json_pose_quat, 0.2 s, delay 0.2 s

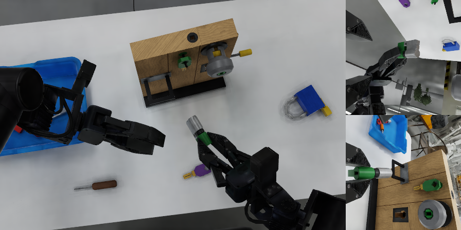R 375 -54 214, 73 48 -49, 41 -88 -24, 22. L 372 58 275, -34 -87 -34, 8 -39 92, 61. Camera 233 38 1178, 22 -2 -98, -11 -99 0
{"right": {"position": [0.375, -0.054, 0.214], "rotation": [0.210, -0.854, -0.127, -0.458], "gripper": 0.022}, "left": {"position": [0.372, 0.058, 0.275], "rotation": [0.548, 0.818, -0.064, -0.165], "gripper": 0.061}}

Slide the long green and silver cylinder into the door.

{"right": {"position": [0.425, -0.081, 0.181], "rotation": [0.119, -0.873, -0.094, -0.463], "gripper": 0.000}, "left": {"position": [0.373, 0.058, 0.275], "rotation": [0.548, 0.818, -0.065, -0.164], "gripper": 0.062}}
